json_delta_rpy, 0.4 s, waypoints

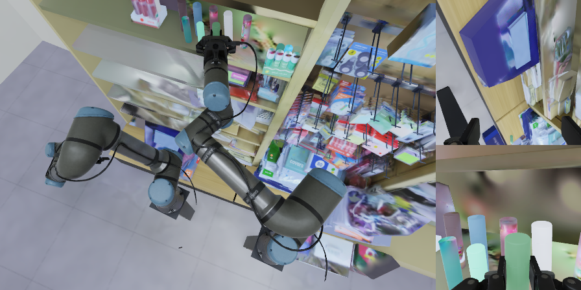R 540 257 1257, 90 40 -14, 41 -91 0, 27. L 100 740 586, 48 -42 -77, 81 -12 57, 88. Camera -68 -25 1875, 34 15 -93, 41 -91 0

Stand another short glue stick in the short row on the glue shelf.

{"right": {"position": {"x": 16.5, "y": 5.6, "z": -10.9}, "rotation": {"roll": 0.2, "pitch": -0.1, "yaw": 0.0}, "grip": 0.00}, "left": {"position": {"x": 0.2, "y": 0.1, "z": 0.0}}}
